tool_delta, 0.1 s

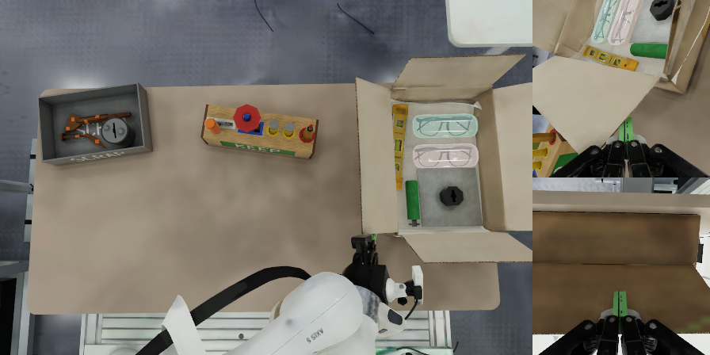R 649 778 110, -95 31 0, 0 -1 -100, 0. L 219 769 -36, 36 63 69, 37 59 -72, 0. Camera 904, -1 99 11, 100 1 0

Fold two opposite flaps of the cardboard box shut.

R500500500500500500499 L519486491488502499501
